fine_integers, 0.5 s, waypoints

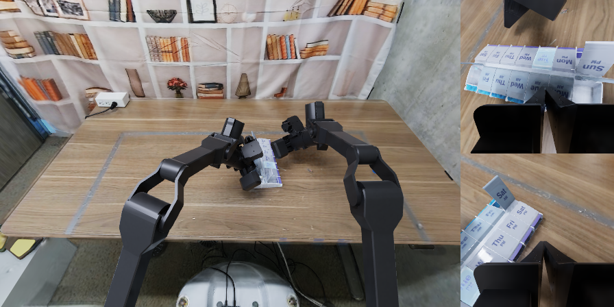R 612 -190 44, 57 38 -73, 52 -85 -4, 0. L 509 -70 39, 34 -58 -74, -94 -27 -22, 0. Camera 0 17 632, 70 -1 -72, -2 -100 -1
61173,-19030,4448,-26237,-7153,-10247,0,50906,-6973,3945,21024,-17262,9856,0

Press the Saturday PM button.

61838,-18928,4238,-26182,-7166,-10322,16,50705,-6985,3248,21155,-17341,9437,0
